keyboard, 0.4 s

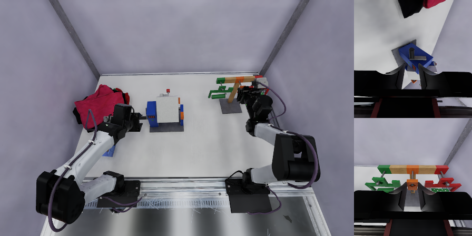R 324 650 555, -6 0 100, 100 0 6, 30. L -203 718 419, -2 76 65, -2 -65 76, 40. Camera 860, -1 86 51, 100 2 0

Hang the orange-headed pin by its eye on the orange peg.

R> x30
